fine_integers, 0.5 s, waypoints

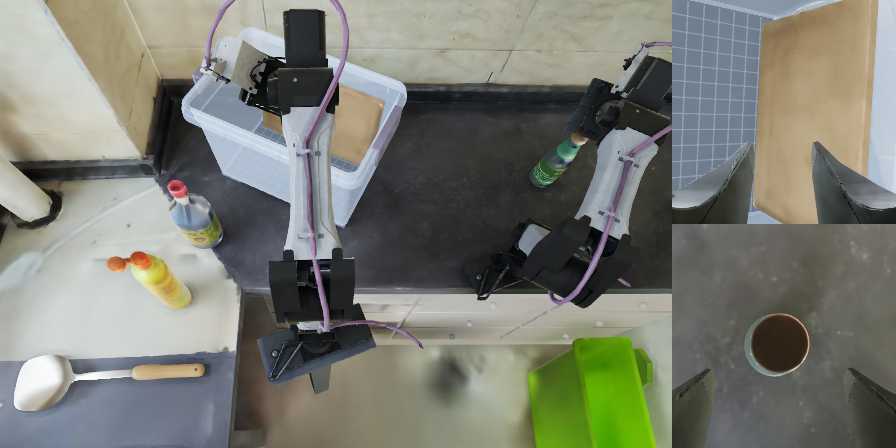R 166 -427 207, 51 -57 -64, -74 -67 0, 66. L 366 171 311, 74 28 -61, 63 -58 51, 30. Camera -168 275 895, 40 -17 -90, -35 -94 2
16625,-42692,20678,23446,-10438,10975,6596,36573,17081,31117,23275,13535,13111,2952

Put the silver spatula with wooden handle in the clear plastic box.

16650,-42676,20701,23459,-10424,10998,6553,30554,24849,31043,24179,14303,12730,3464
